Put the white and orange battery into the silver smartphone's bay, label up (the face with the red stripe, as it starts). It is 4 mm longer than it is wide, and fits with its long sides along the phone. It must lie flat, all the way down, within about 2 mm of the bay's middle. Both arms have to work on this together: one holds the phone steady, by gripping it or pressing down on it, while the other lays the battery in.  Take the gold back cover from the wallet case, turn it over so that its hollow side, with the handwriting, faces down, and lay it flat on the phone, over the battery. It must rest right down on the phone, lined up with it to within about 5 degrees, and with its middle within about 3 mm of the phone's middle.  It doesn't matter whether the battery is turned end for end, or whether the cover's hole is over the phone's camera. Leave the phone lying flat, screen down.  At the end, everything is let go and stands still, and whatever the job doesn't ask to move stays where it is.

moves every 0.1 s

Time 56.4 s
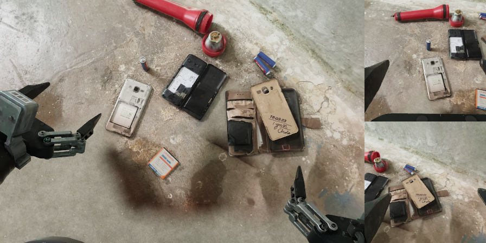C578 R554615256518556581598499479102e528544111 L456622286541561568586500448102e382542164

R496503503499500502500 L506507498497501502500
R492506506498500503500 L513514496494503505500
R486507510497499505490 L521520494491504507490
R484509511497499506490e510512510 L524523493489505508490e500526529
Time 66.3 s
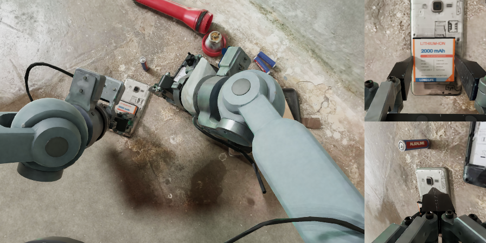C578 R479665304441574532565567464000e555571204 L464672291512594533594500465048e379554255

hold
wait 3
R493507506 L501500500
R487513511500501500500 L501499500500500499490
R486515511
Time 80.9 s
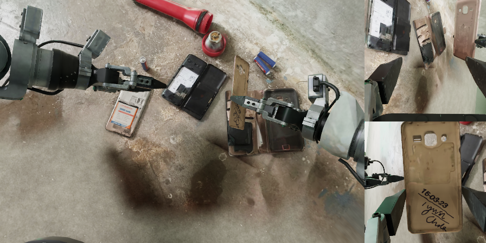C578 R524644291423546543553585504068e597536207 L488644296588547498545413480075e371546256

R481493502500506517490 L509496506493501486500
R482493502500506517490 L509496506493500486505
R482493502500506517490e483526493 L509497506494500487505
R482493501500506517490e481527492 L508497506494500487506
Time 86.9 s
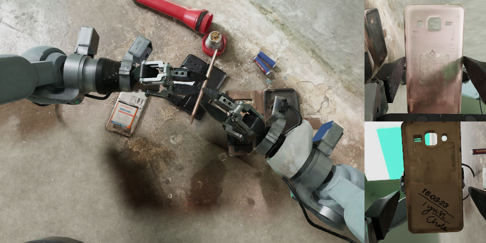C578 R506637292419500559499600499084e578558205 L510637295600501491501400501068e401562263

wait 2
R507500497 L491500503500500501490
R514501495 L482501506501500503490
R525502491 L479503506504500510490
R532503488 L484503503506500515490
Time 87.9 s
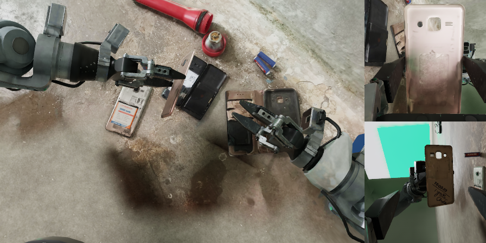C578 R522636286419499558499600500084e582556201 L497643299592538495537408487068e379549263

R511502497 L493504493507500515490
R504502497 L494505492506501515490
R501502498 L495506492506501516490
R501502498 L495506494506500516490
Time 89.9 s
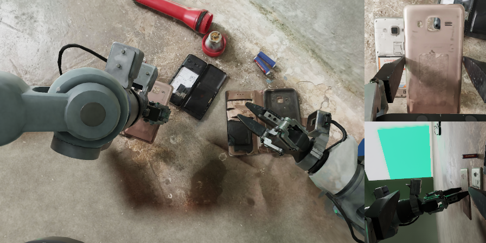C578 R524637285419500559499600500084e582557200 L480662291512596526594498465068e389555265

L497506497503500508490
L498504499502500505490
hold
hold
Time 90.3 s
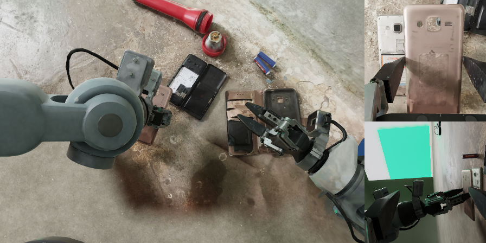C578 R524637285419500559499600500084e582557200 L480664291506596528594504466068e392557265

hold
hold
L490504504500501500506
L480508507
L473514509
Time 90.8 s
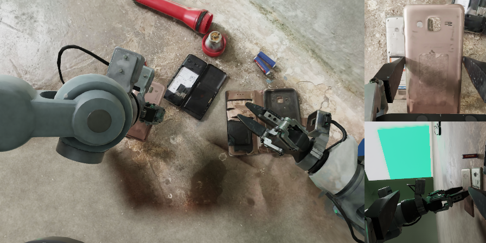C578 R524637285419500559499600500084e582557200 L476665293507596529594504465068e390555265

L478517506
L480517503499500500500
L483514502
L487510502
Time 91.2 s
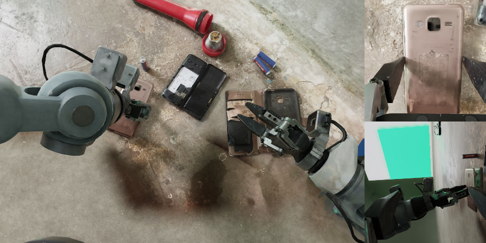C578 R524637285419500559499600500084e582557200 L468671296507596529594504465068e386553264

L494510499
L498510498e501505493
L500508497e501505494
L500506497
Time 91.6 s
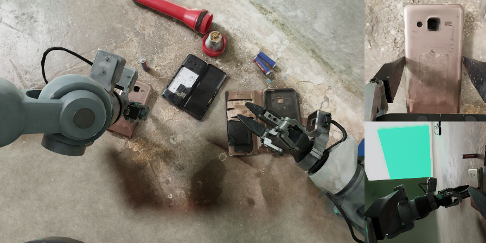C578 R524637285419500559499600500084e582557200 L467674296507596529594504465068e386554263

L499505499
L499504500
L498503501
L498501502
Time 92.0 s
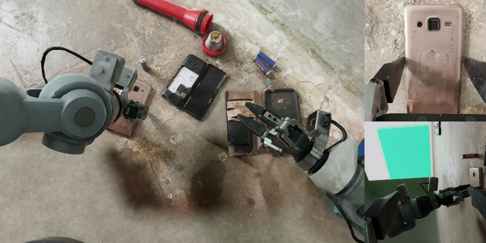C578 R524637285419500559499600500084e582557200 L467675297507596528594504465068e387555263

L498501503
L497501504
L498501504
L498500504
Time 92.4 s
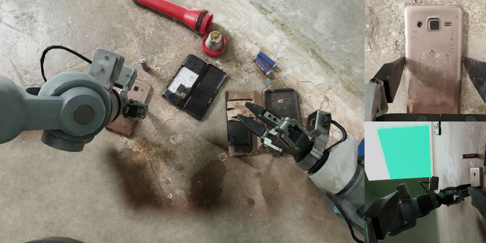C578 R524637285419500559499600500084e582557200 L467675297507596528594503465068e386554263

L498499503
L499500502
L499500502
hold
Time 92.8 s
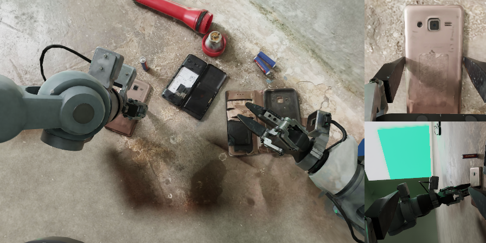C578 R524637285419500559499600500084e582557200 L466675298507596528594503465068e386554263

L500500501500500500514
L500500501500500500514
L500499501500500499511
hold
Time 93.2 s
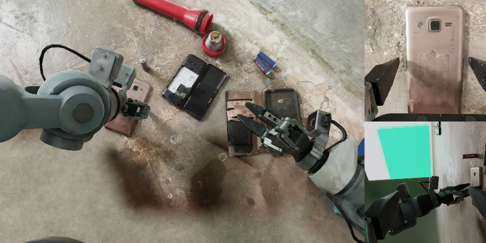C578 R524637285419500559499600500084e582557200 L466675298507596528594503465081e386554263

hold
hold
hold
L500492499
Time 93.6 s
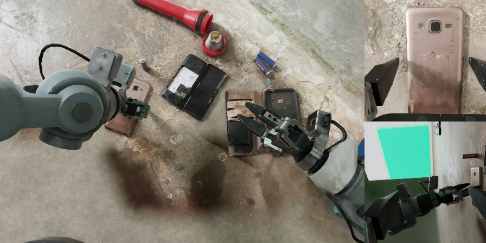C578 R524637285419500559499600500084e582557200 L466675298508596528594503465082e386554263

L500484499
L500472499
L502463500
L503464501
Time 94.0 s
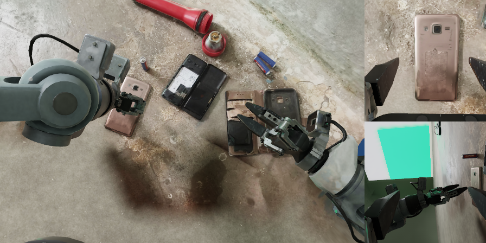C578 R524637285419500559499600500084e582557200 L465666298507596528594503466082e382550264

L504468500
L503482499e495499497
L503493500e499502496
L500501497
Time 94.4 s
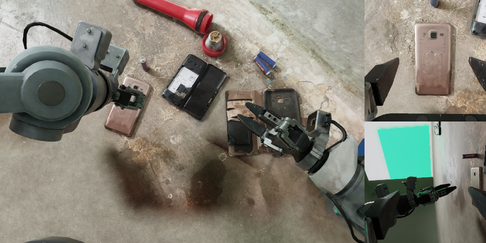C578 R524637285419500559499600500084e582557200 L466657298508595529594503465082e379549264

L499502497
L499501498
L499501498
L499501498
L499501498
L499501498
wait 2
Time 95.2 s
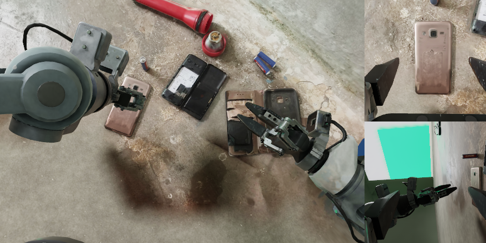C578 R524637285419500559499600500084e582557200 L466658298508596528594503465082e379549264

hold
hold
hold
hold
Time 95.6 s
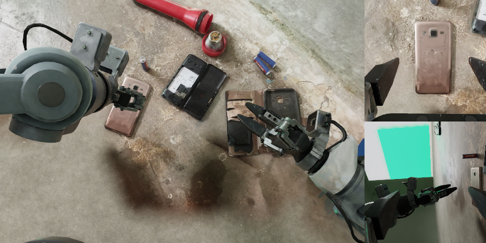C578 R524637285419500559499600500084e582557200 L466658298508596528594503465082e379549264

hold
hold
hold
hold
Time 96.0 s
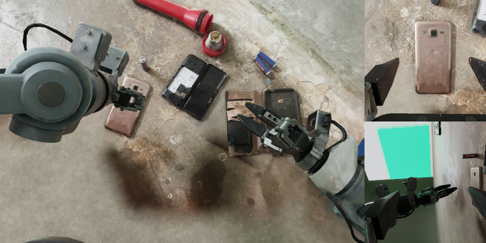C578 R524637285419500559499600500084e582557200 L466658298508596528594503465082e379549264

hold
hold
hold
hold
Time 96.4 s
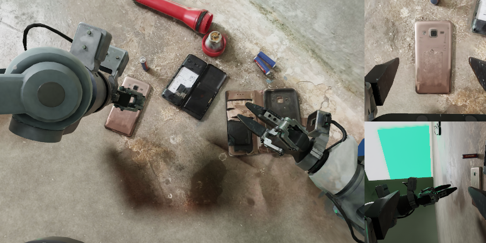C578 R524637285419500559499600500084e582557200 L466658298508596528594503465082e379549264

done
